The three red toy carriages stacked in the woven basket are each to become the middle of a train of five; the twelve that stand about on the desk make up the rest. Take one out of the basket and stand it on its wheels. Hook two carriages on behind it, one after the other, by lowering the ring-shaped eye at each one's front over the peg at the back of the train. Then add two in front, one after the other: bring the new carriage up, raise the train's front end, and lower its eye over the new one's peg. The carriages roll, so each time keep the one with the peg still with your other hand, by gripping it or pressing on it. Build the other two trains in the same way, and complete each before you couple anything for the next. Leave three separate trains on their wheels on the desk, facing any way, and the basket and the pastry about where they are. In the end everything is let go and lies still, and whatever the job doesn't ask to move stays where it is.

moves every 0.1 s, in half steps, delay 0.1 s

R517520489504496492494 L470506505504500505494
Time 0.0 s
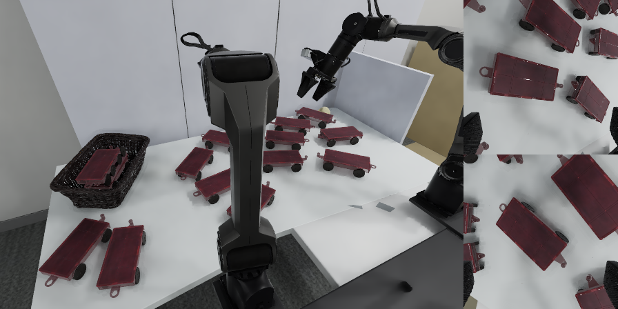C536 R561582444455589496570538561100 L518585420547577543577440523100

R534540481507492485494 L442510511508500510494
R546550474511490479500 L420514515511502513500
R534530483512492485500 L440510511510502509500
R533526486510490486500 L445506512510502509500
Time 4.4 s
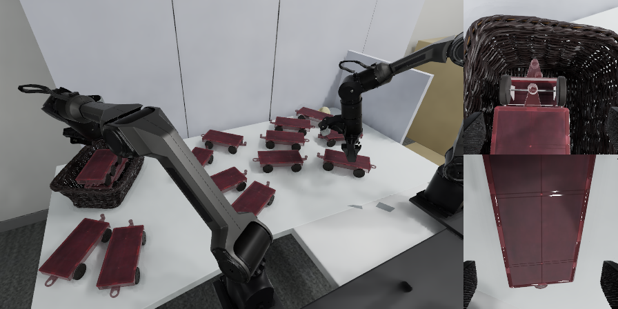C536 R601622423528596498539490592095 L402605415497581559600499508095

L485496495500502504500
L485494495
L485494493
L485494493500502504500
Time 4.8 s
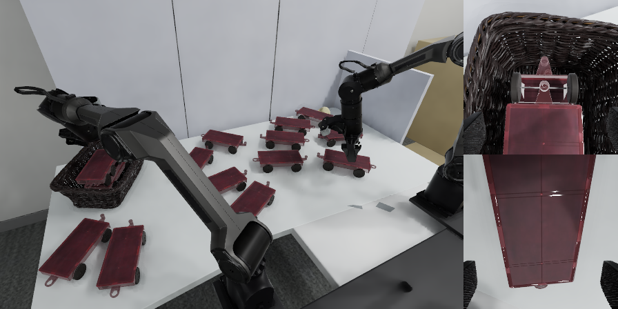C536 R601622423528596498539490592095 L399606414495581559600500507095

L490494495
L495494498
L499492498
L500492500
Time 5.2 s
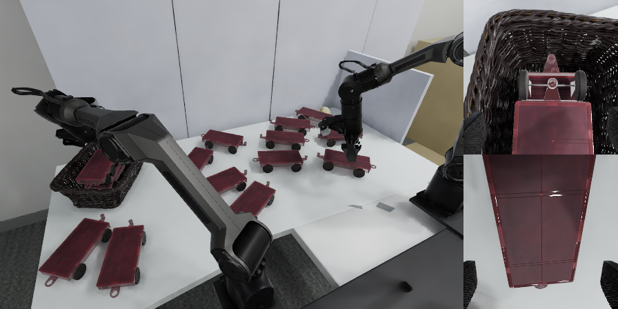C536 R601622423528596498539490592095 L397606414494581558600502507095

L500492500
L500492500
L500494500
L499496498
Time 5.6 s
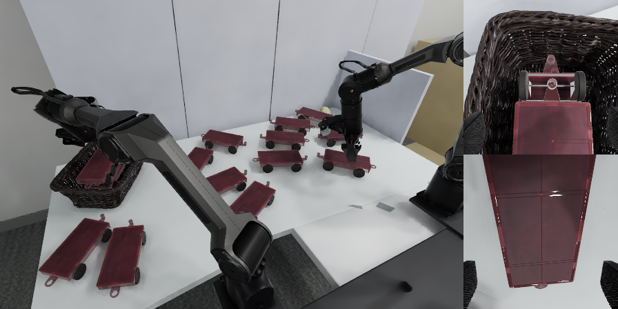C536 R601622423528596498539490592095 L397605414495581558600502507095

hold
hold
hold
hold
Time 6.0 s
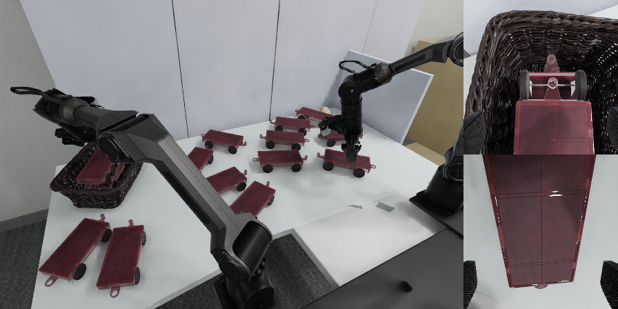C536 R601622423528596498539490592095 L397605413495581558600502506095

hold
L506516504501502497500
L512536508
L515550512499502496500
L514554514499502496500
L509550514
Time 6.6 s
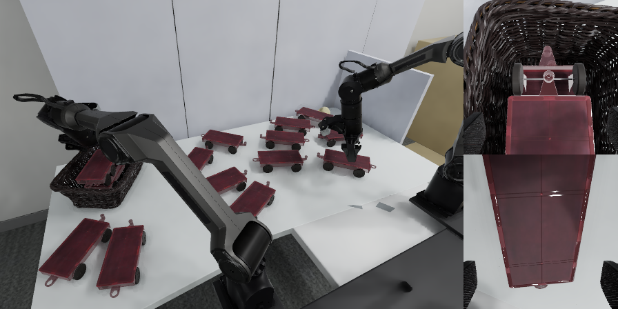C536 R601622423528596498539490592095 L398610413496582558600501505095

L509556512
L507558512
L504556511
L503538509
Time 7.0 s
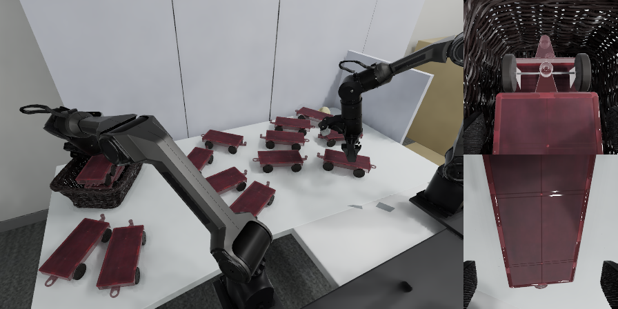C536 R601622423528596498539490592095 L399618413497582557600500505095

L503522509
L505512509
L505508509
L505506509502498499467
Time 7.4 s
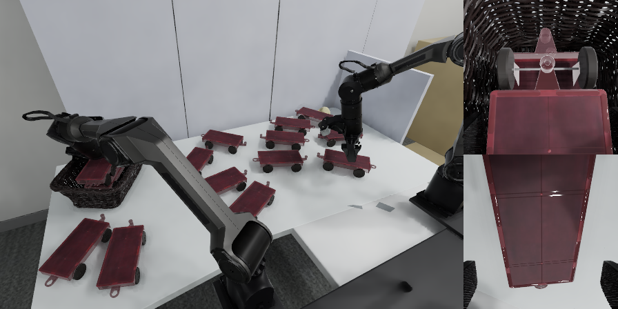C536 R601622423528596498539490592095 L399621413497582557600501504095

L505504509502498499467
L505500509501500497482
L504496505499500498489
L505466502500500500489
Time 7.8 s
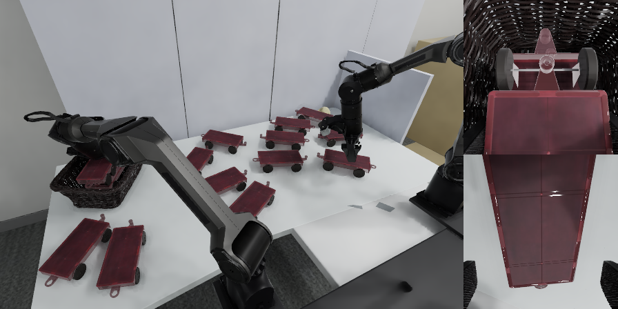C536 R601622423528596498539490592095 L399621414497581558600500505073

L505436502500500500489
L503414501
L507402502
L511406502504500505490
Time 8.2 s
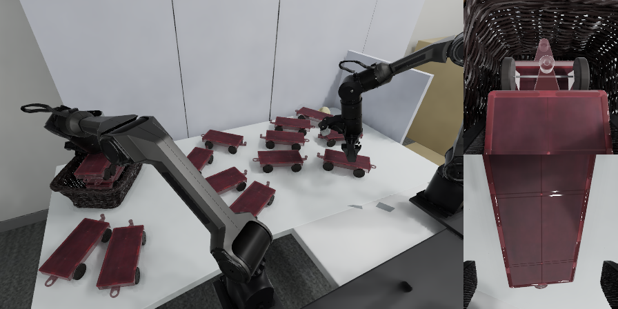C536 R601622423528596498539490592095 L399615414498582558600499505073

L538428505501504504490
L562446507501510502490
L583460510497514499490
L563472509498512501490
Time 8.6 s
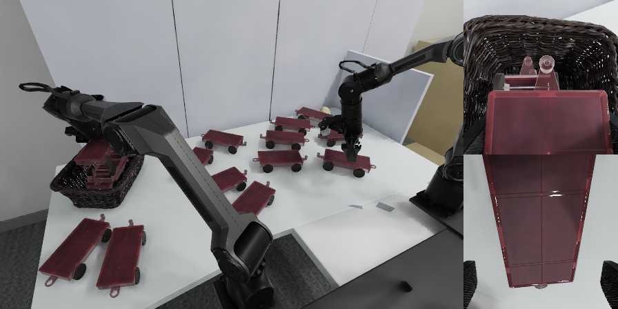C536 R601622423528596498539490592095 L406604415499582558600499502073

L560478508501510502490
L568480505501512504490
L574480505503512503490
L561480509503510503490
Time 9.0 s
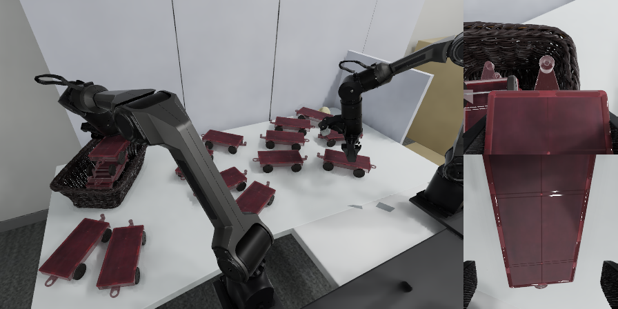C536 R601622423528596498539490592095 L418602415504583556600498495073

L552482508503508503490
L546486504503506503490
L542488504503506503490
L536488504503506503490
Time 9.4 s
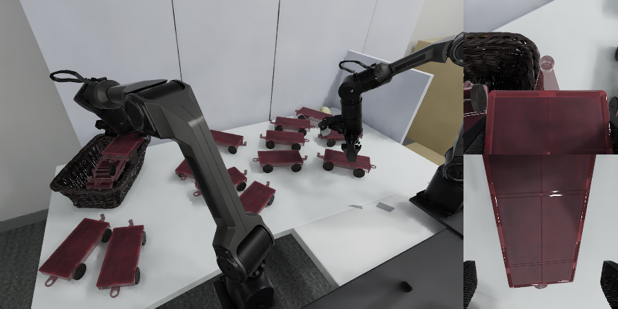C536 R601622423528596498539490592095 L427602416507582556599498490073

L529488504503506503490
L525488504
L521488505
L518488504503502501490
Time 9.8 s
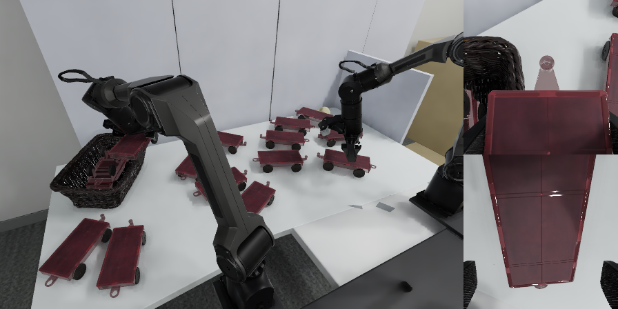C536 R601622423528596498539490592095 L432602416509582556599499487073

L518488504
L518488504503504501490
L514488503
L508488504
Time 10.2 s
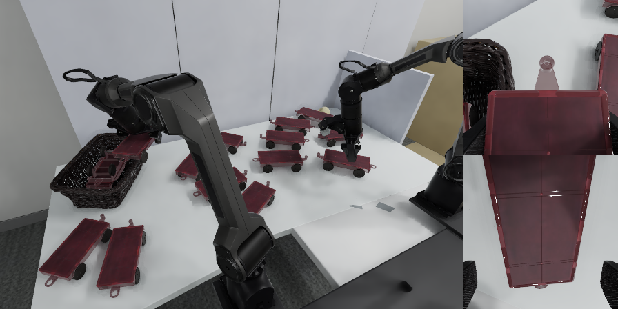C536 R601622423528596498539490592095 L435601416510582556599499485073

L505488502
L503488503
L503488503
L501490504
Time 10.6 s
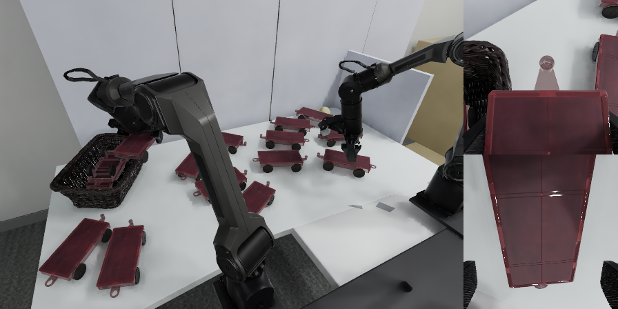C536 R601622423528596498539490592095 L436601416510582556599499484073

L501494502
hold
hold
hold
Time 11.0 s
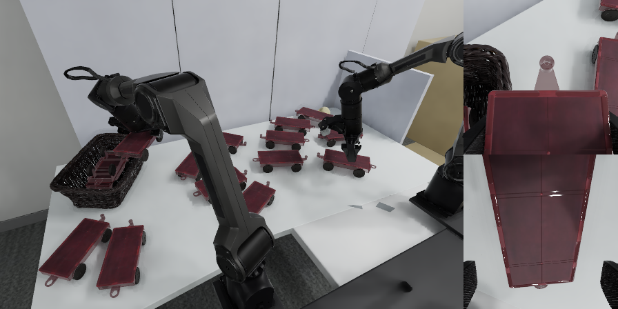C536 R601622423528596498539490592095 L436600416509582557599499484073

L529500498500504500490
L561502497500510500490
L582502497500514500490
L564502500500512500490
L563500498500510500490
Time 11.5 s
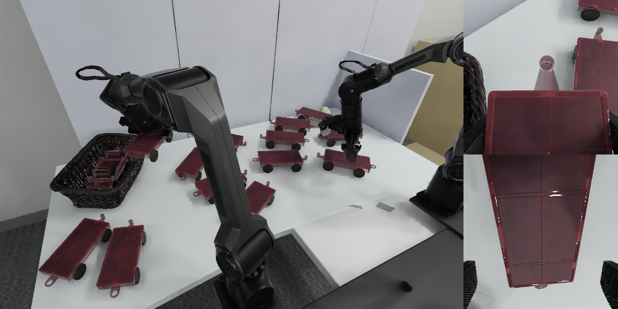C536 R601622423528596498539490592095 L445600416512582556598499479073

L568500494500512500490
L580502492500514500490
L562502494500512500490
L564502493500512500490
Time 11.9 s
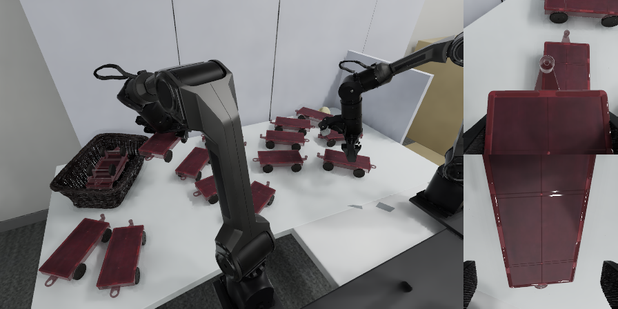C536 R601622423528596498539490592095 L457600415516582555596499472073

L569502491500512500490
L581502489500514500490
L563502492500512500490
L563502492500512500490
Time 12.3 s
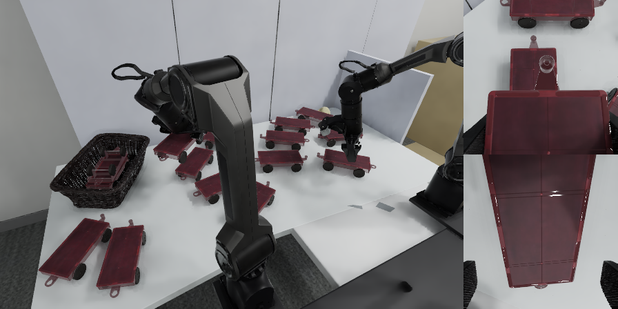C536 R601622423528596498539490592095 L469599413520582554594499465073

L569504490500512500490
L581504487500516500490
L562504490500512500490
L562502490500512500490
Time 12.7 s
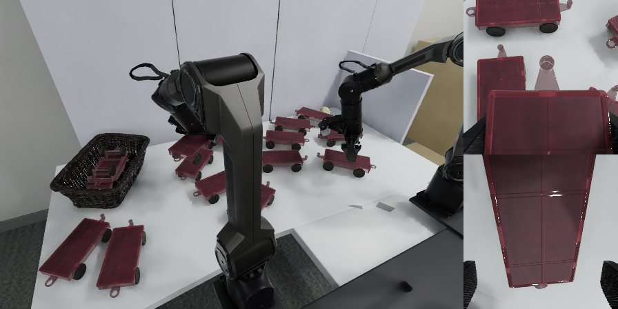C536 R601622423528596498539490592095 L481600412524582552591500458073

L569502490500514500490
L581502487500516500490
L562504490497512499490
R500520504 L562504490497512499490
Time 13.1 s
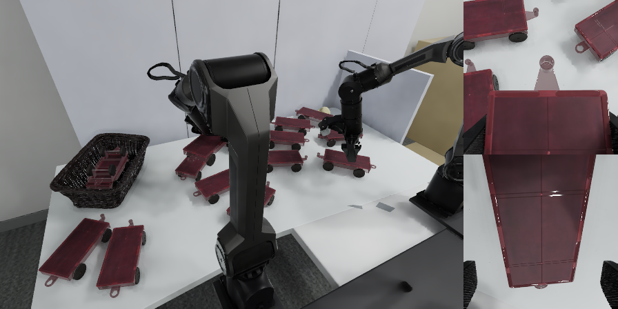C536 R601622423528596498539490592095 L493599410529581551587500450073

R500540506 L569504490497512499490
R500554511 L580504485497514499490
R500544511500500500500 L562504488498512501490
R500542511 L562504488498512501490
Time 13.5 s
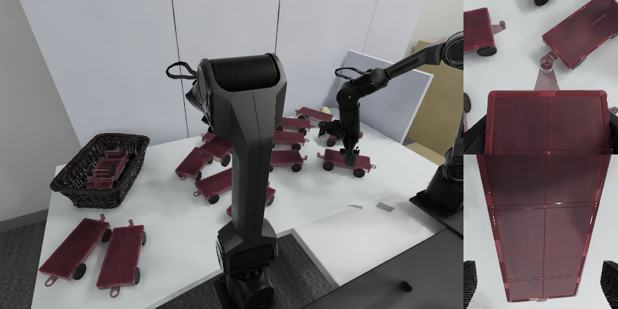C536 R601627424528596498538491592095 L505599408533581548582500443073

R503542508 L568504488498514501490
R503548508 L578506486498516501490
R503536508 L560506489498512501490
R502522506 L560506489498512501490
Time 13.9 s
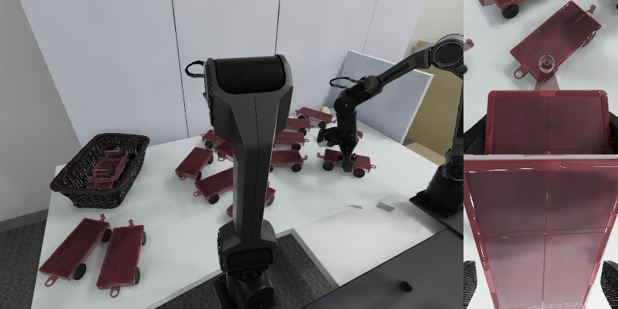C536 R601634425528596498537491593095 L517599407538581545577500436073

R501510504 L566504488498514501490
R501504504 L579504488498516501490
R501504504 L558506489497512503490
R503502501500502500467 L559506491499512503490
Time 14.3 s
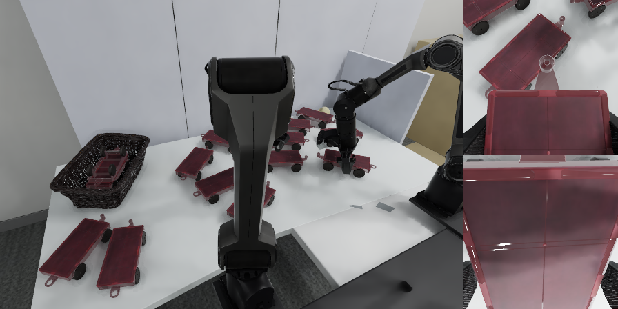C536 R601635425528596498537491592095 L529599405542581542571500430073

R501498502500502500467 L565504491499514503490
R501494502500502500482 L578504490499516503490
R500494500500502500490 L560504495498512501490
R502470499500504500490 L559504499498512501490
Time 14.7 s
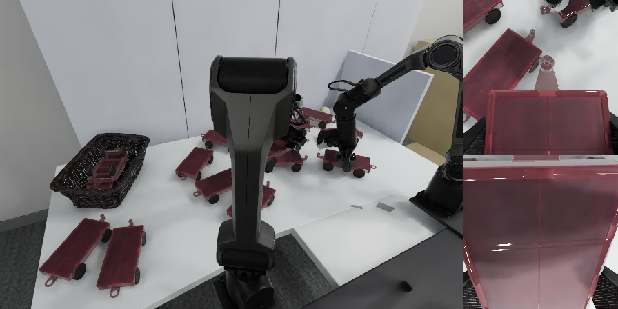C536 R601635425528596498537491592074 L541599402545581538565500424073

R505446496500506500490 L566504499499512503490
R507426495500506500490 L580504496499514503490
R501436497499506503490 L561506497499512503490
R505456490499520503490 L555506499501510502490
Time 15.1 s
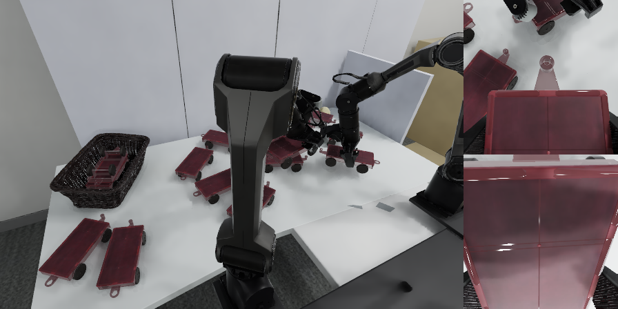C536 R603629425529596498539490591074 L553599401548581534558499419073

R509472484499534503490 L555506499501510502490
R510478481498546501490 L563508498501512502490
R509482479498550501490 L567512497499512503490
R507484478498550501490 L557530498499510503490
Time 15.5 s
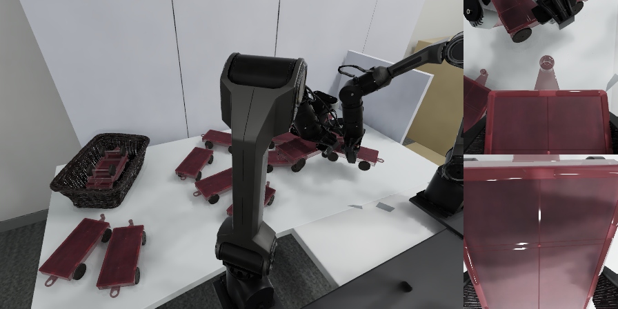C536 R604625423527596494554490584074 L563599399550581530552499415073

R505484479498550501490 L547548500501508502490
R505486479498550501490 L537562501501508502490
R505486479498552501490 L534568500501506502490
R503488480498552501490 L531572497499506503490
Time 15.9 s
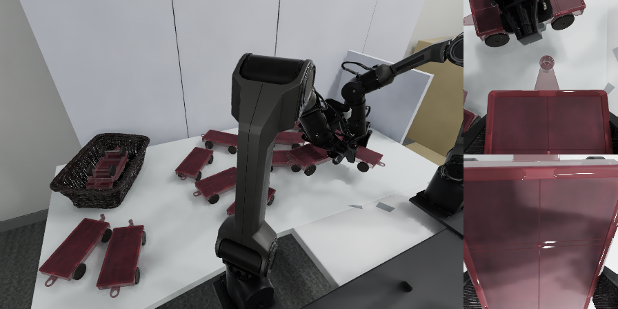C536 R605624421524596487574490566074 L571606398552581528548500412073

R503488480498552501490 L530574495499506503490
R501488480498550501490 L530572493499508503490
R501488480498550501490 L530572493498508501490
R499488481498550501490 L528572494498506501490
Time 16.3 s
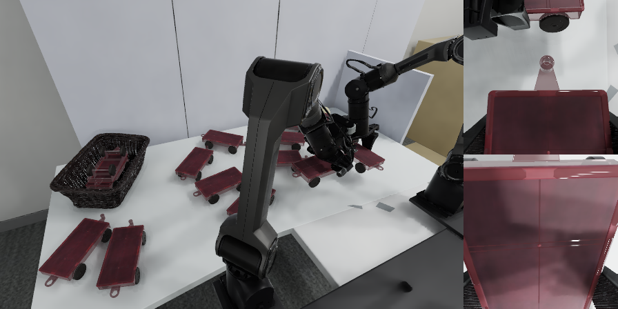C536 R605624419520596481590490543074 L577616397552581526544500410073

R499488481496550501490 L527572492499506503490
R499488481496550501490 L519568493
R497488482498550501490 L512566493
R496488482498550501490 L505560496
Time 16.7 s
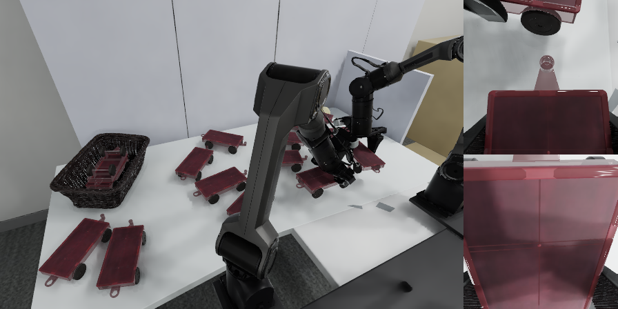C536 R605623416514596475598490517074 L581626397553581524542500409073

R496490484499552503490 L501554497
R495490487499552503490 L499546496
R493490488500552504490 L498540494
R491490488501550504490 L500528494
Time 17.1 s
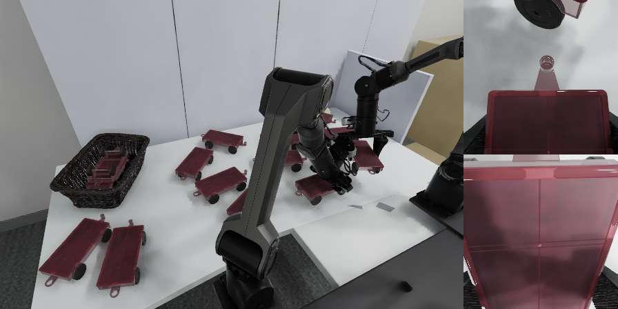C536 R606622414507596472599489490074 L581633397552581526543501410073

R492492490501550504490 L500518494
R492492490501550502490 L498514494
R492492490499550503490 L500512494
R492490490500550504490 L500512494
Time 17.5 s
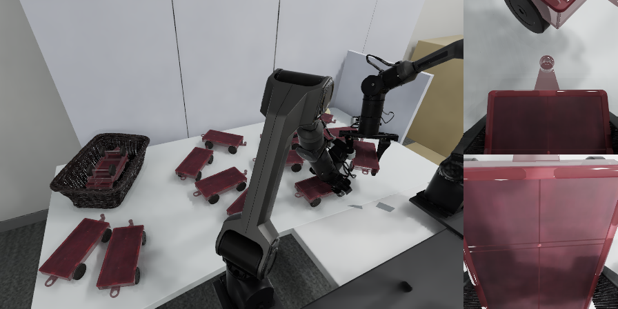C536 R606622412500596471592489463074 L581635397552581526543501410073

R492490490501552504490 L499512492
R493492492501552504490 L500510494
R491492493501552502490 L500506496
R492492495499550503490 L500504496
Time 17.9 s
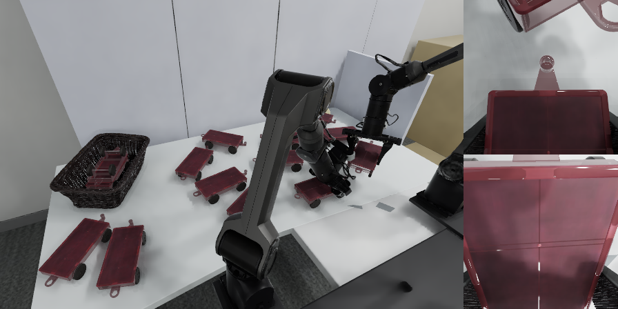C536 R605621411492596473579490440074 L581636397552582525543501410073

R493492494500550504490
R493500494501548504490
R493510494501546504490
R492516496501532504490
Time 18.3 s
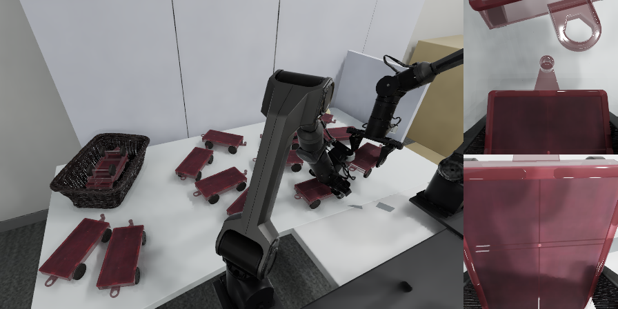C536 R605622409485596476560490421074 L581636396552582525542500409073

R492516501501518504490
R492514503501510504490
R494512502499506503490
R496514500
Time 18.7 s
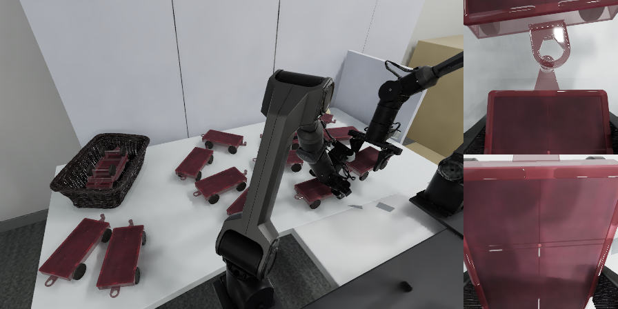C536 R605625409482596479552491415074 L581636396552582524542500409073

R495516498
R496514500
R496508500
R496502500
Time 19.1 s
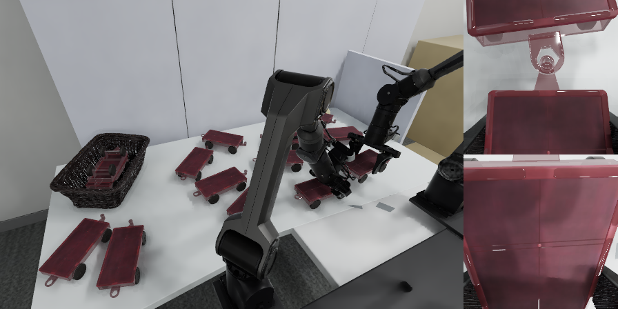C536 R605627409482596478551490414074 L581636396552582524542500409073

R496500500
R495500498
R496500500
hold
